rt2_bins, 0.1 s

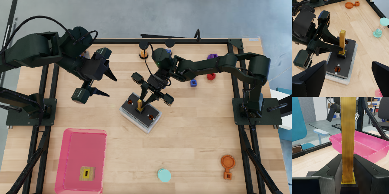R -9 13 169, -79 60 -13, 60 80 1, 12. L 15 113 300, -27 -66 -70, -93 38 0, 55. Camera -226 -8 932, 31 0 -95, 0 -100 -1

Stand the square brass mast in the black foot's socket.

0 128 128 128 128 128 128 255 128 128 128 128 128 128 78
